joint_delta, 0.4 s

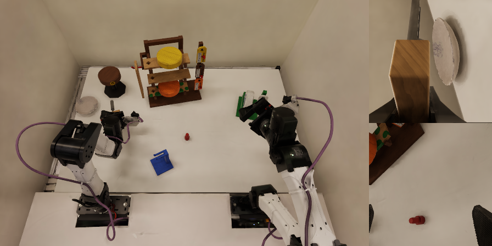R joints 8 42 51 -33 4 43, 266 -256 279, 90 6 -43, -23 -77 -59, 82. L joints -9 104 23 64 -25 81, 395 351 92, 92 28 -27, -25 -11 -96, 15. Camera -166 -8 964, 50 -1 -86, 0 -100 1

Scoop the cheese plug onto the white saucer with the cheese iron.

L542584543663606590485
